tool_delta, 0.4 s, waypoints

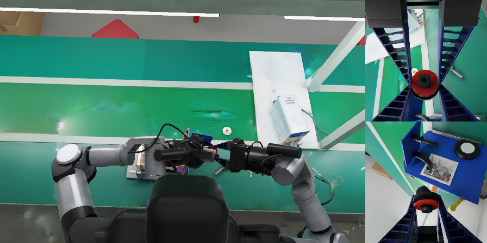R 136 942 299, -68 63 38, -8 45 -89, 37. L 122 956 307, 74 63 24, -9 44 -89, 41. Camera 1227, 1 91 41, 100 -1 0

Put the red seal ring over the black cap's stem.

R501501500500500500515 L499499500500500500459
